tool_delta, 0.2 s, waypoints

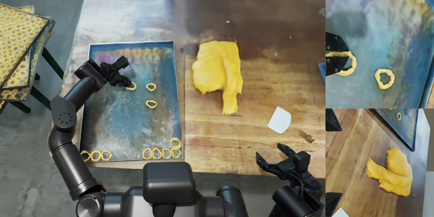R 463 973 210, -29 58 76, 94 1 35, 103. L -179 1130 611, 45 87 21, 42 0 -91, 8. Camera 1165, 1 93 37, 100 -1 0

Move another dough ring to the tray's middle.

L498498513500500500512
